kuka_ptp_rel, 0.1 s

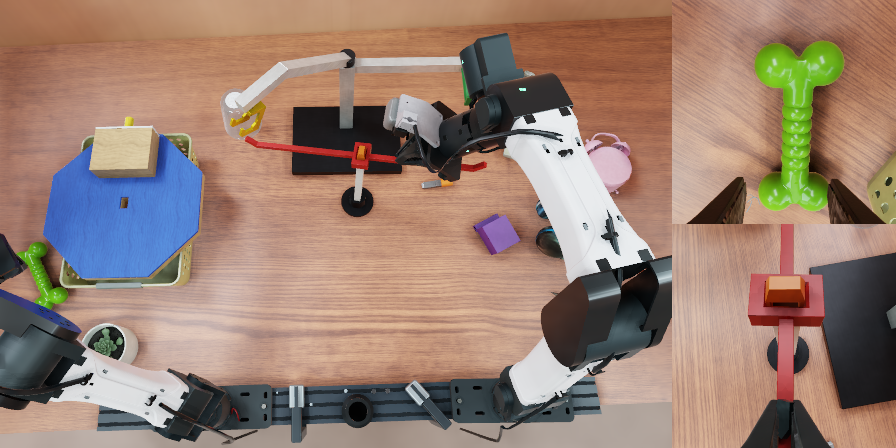R joints 12 105 96 -66 -37 -61, 365 -74 215, 9 63 -77, 98 -20 -5, 8. L joints 58 115 92 -59 5 26, 230 596 93, 14 8 -99, 52 -85 1, 39. Camera 33 31 895, 32 0 -95, -2 -100 -1

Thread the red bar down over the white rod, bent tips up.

R: PTP_REL {A1 -0.06, A2 -0.17, A3 -1.12, A4 0.92, A5 -0.16, A6 0.09}
R: GRIP(0.0)
L: GRIP(39.9)
